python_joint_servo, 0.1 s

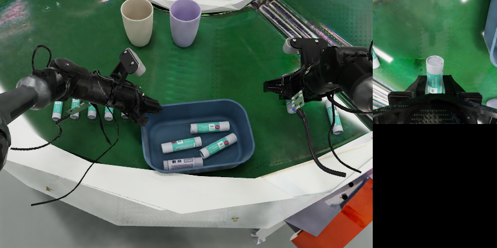R joints 1 105 -73 3 45 1, 408 -281 108, 34 4 -94, 0 100 4, 22. L joints -16 126 -81 -69 52 88, 402 24 67, 10 -79 -61, 87 37 -33, 3. Camera 3 2 730, 47 -7 -88, -3 -100 6
right.servo_j([0.011, 1.824, -1.268, 0.059, 0.785, 0.010])
right.gripper.move(0.022)
left.servo_j([-0.283, 2.196, -1.405, -1.202, 0.908, 1.535])
left.gripper.move(0.003)

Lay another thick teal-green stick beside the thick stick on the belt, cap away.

right.servo_j([-0.174, 1.846, -1.253, 0.087, 0.788, -0.199])
right.gripper.move(0.017)
left.gripper.move(0.000)
